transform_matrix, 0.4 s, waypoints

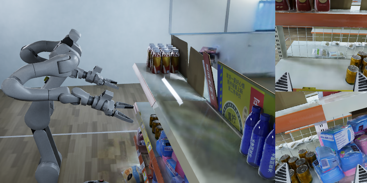R 335 -271 288, 92 -2 -38, -13 -96 -26, 119. L 284 263 289, 93 2 -38, 3 -100 2, 119. Camera 160 -1759 975, 13 93 -34, 99 -14 0
right matrix: 0.359 -0.129 0.924 0.335 -0.289 -0.957 -0.022 -0.271 0.888 -0.259 -0.381 0.288; gripper: 0.119
left matrix: 0.375 0.029 0.927 0.284 0.030 -0.999 0.019 0.263 0.927 0.020 -0.375 0.289; gripper: 0.119

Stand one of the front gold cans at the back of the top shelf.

left matrix: 0.354 -0.016 0.935 0.305 0.014 -1.000 -0.023 0.249 0.935 0.021 -0.354 0.270; gripper: 0.112
